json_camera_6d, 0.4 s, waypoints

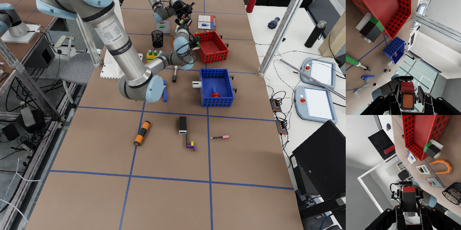R 74 -582 1297, 10 -71 70, -59 52 62, 35. L 93 -596 1322, 34 86 -39, 59 -51 -63, 54. Camera 1014, 1 -58 -82
{"right": {"position": [0.074, -0.582, 1.297], "rotation": [0.803, 0.473, 0.363, -0.587, 0.520, 0.620], "gripper": 0.035}, "left": {"position": [0.093, -0.596, 1.322], "rotation": [0.737, 0.013, 0.676, 0.586, -0.512, -0.628], "gripper": 0.054}}

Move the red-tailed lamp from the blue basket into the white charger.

{"right": {"position": [0.074, -0.582, 1.297], "rotation": [0.802, 0.474, 0.364, -0.588, 0.518, 0.621], "gripper": 0.000}, "left": {"position": [0.092, -0.595, 1.324], "rotation": [0.736, 0.014, 0.677, 0.588, -0.509, -0.628], "gripper": 0.054}}
